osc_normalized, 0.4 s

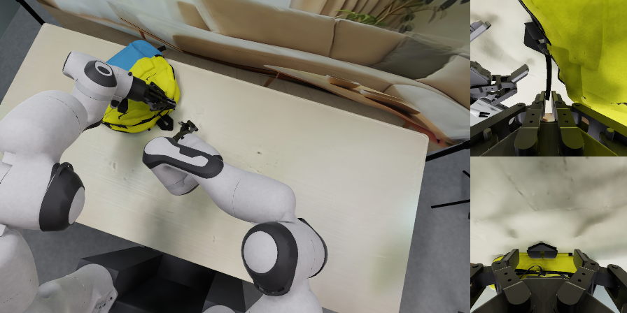R 576 136 31, 36 65 -66, -87 49 1, 78. L 663 163 79, 13 -73 -67, 81 47 -35, 9. Camera 324 -178 1003, 23 7 -97, 28 -96 0

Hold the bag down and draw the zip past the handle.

[0.001, -0.001, 0.000, 0.000, 0.000, 0.000, -0.83, -0.001, -0.003, -0.002, -0.012, -0.001, -0.003, 1.00]
